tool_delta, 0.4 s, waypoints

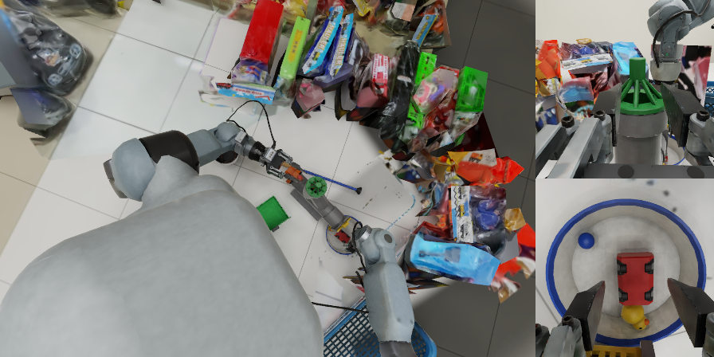R 321 1116 -58, 0 100 0, -63 1 -77, 53. L 112 904 157, 85 -12 -51, -51 0 -86, 33. Camera 1191, 0 99 16, 100 0 0

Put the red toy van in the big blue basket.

R498502551500500500501 L500500500500500500501
